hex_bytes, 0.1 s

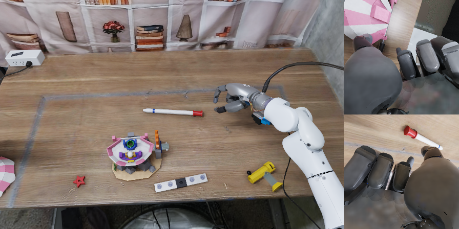R 157 742 553, -50 86 4, -8 0 -100, 23, tips -46 -148 232, -45 -178 232, -14 -138 140, 5 -143 133, 21 -150 124. L -655 794 379, 10 86 -50, -96 22 18, 59, tips -73 134 223, -73 204 222, -32 150 130, -10 154 129, 2 168 110. Camera 875, 0 82 57, 100 0 0

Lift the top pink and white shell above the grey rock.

800800800800800800BC180080080080080080080080080080080080080080080081D7ED81E83D7EC7D758D800800800800800800800800800800800800800800800
